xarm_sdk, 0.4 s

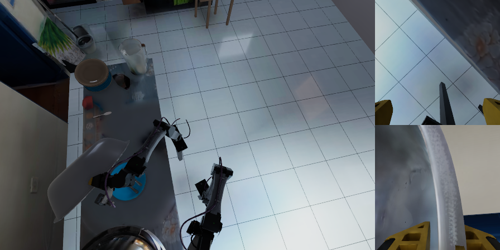R 480 -79 442, 92 -40 -7, 0 -16 99, 14. L 162 367 225, 35 21 -91, 52 -85 0, 77. Camera 125 181 1302, -18 -34 -93, -88 47 0
right.set_servo_cartesian([480.5, -79.3, 442.4, 94.0, -8.5, 66.0])
right.set_gripper_position(124)
left.set_servo_cartesian([161.9, 367.3, 224.6, 180.0, -24.1, 31.6])
left.set_gripper_position(708)

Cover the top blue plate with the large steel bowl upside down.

right.set_servo_cartesian([459.7, -89.6, 422.3, 93.7, -0.6, 58.1])
right.set_gripper_position(0)
left.set_servo_cartesian([161.8, 367.2, 224.5, 180.0, -24.0, 31.6])
left.set_gripper_position(713)
